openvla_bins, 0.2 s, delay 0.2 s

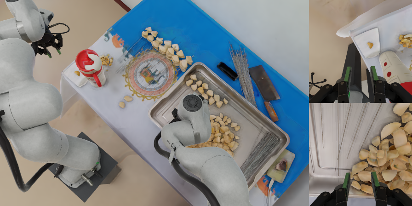R 140 95 1302, 2 28 96, 81 56 -18, 44. L -460 -230 1271, 7 41 91, 92 -38 10, 41. Camera 1363, 0 -26 -97

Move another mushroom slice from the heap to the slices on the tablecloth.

148 137 125 128 126 125 125 128 128 128 128 128 128 115
